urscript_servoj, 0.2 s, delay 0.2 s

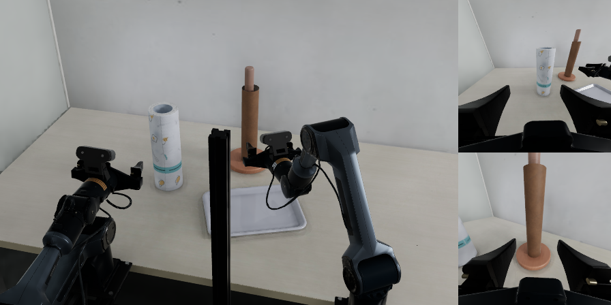R joints 35 129 -60 1 -61 2, 474 2 120, 85 52 -5, 52 -85 -1, 81. L joints 1 0 0 2 14 -1, 183 304 200, 99 5 -15, 5 -100 -5, 100. Camera -758 -196 906, 81 20 -55, 23 -97 0
servoj([0.6057, 2.2583, -1.0555, 0.0140, -1.0621, 0.0402]) # right
rq_move(49) # right
servoj([0.0258, -0.0066, 0.0014, 0.0351, 0.2522, -0.0112]) # left
rq_move(0) # left

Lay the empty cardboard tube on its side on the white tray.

servoj([0.6141, 2.2823, -1.0950, 0.0160, -1.0442, 0.0305]) # right
rq_move(52) # right
